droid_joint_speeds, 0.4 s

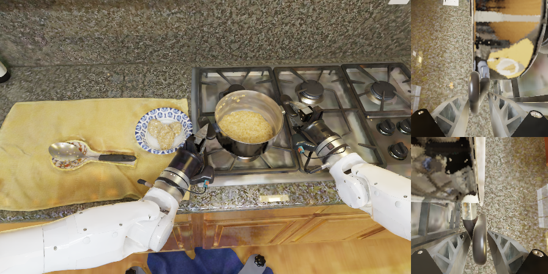R joints 36 -33 -77 -89 19 -7 -37, 648 -329 155, 94 32 -10, 9 3 100, 18. L joints -8 -53 32 -111 -18 37 29, 590 -65 152, 84 -53 -11, -9 5 -99, 22. Camera 171 -8 770, 54 -7 -84, -10 -99 2

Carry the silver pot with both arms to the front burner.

[0.25, 0.19, -0.20, 0.07, -0.09, -0.13, 0.10, 1.00, 0.01, -0.28, -0.11, 0.17, -0.07, 0.00, -0.07, 1.00]
